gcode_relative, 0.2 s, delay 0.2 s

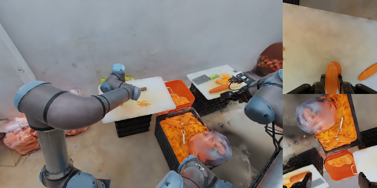R 374 -362 786, 47 3 -88, 1 100 4, 88. L 592 230 480, 6 3 -100, -46 89 -1, 26. Camera -112 73 1326, 67 1 -74, 5 -100 3

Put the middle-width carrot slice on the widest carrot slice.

T2 G91 G1 X0.3 Y-0.1 Z-1.6 A0.0 B0.0 C0.0 S0.1
